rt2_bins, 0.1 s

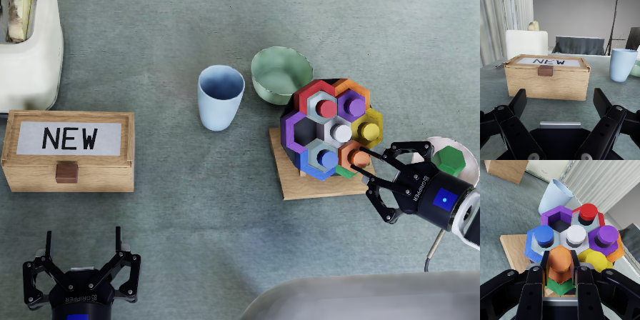R 441 -167 99, 71 62 -32, 67 -47 58, 27. L 351 255 80, 100 -1 -1, -1 -100 5, 88. Camera -24 178 845, 53 -17 -83, -11 -99 13

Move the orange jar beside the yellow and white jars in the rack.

0 129 128 127 128 128 128 255 128 128 128 128 128 128 0
